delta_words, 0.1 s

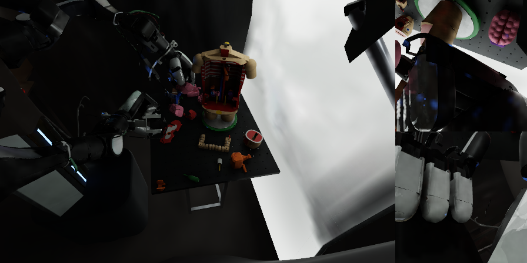R -148 506 475, 11 97 22, 12 20 -97, 31, tips 51 107 75, 54 51 79, 28 80 14, 41 79 -2, 54 79 -14. L -49 446 612, 62 2 -78, 50 76 42, 39, tips 38 -107 75, 38 -41 77, 23 -73 15, 37 -72 0, 52 -72 -12. Camera 630, -1 76 65, 100 2 0

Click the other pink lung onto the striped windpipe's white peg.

R right 13 up 13 away 16 tipaway 7 cw 4 tipleft 4 close 2t500500500i500500500 L right 0 tipaway 0 close 16t500500500i500500500
